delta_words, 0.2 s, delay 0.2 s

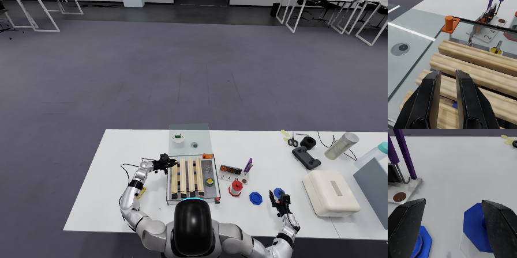R 452 913 340, 1 29 96, 100 1 -1, 50. L -89 866 489, 83 38 40, 44 -1 -90, 13. Camera 1027, 1 76 65, 100 -2 0

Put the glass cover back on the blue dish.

R right 23 down 3 near 21 tipnear 2 cw 4 open 1 L right 0 tipaway 0 close 1
